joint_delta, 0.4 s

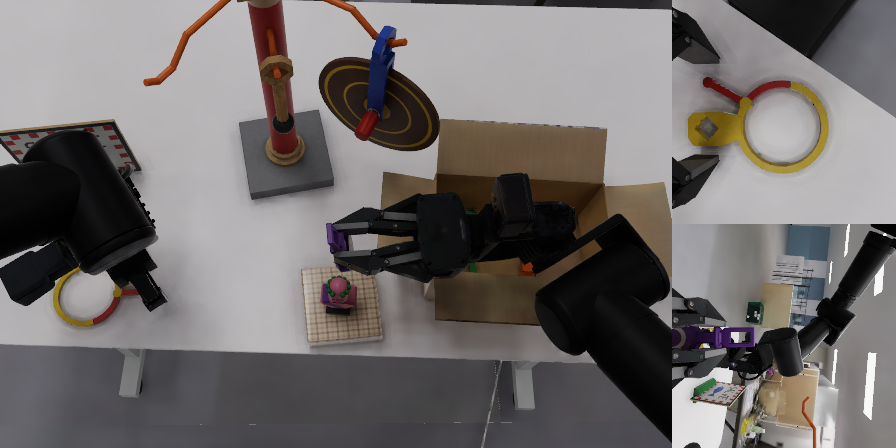R joints -33 -26 55 -70 -38 -26 64, 398 44 221, -17 99 2, 98 16 14, 24. L joints -72 46 -104 -82 -123 -59 17, 414 327 4, 0 0 -100, 78 62 0, 92. Camera 137 33 861, 40 4 -91, 9 -100 0

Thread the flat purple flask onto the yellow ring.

R500500500500500500500476 L484511464482453532539480
